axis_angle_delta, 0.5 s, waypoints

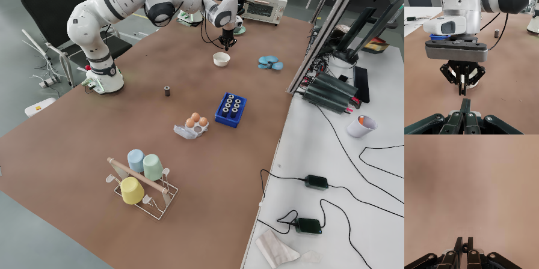R 460 162 60, 2 27 -96, 100 5 3, 11. L 421 307 202, 7 -86 -50, -100 -9 0, 0. Camera 832 -1083 769, -21 54 -82, 89 45 6

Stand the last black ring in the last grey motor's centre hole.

right position: -3.5 -11.5 4.7; rotation: -0.46 0.88 0.06 1.8; gripper: 0.0
left position: 0.0 0.0 0.0; gripper: 0.0
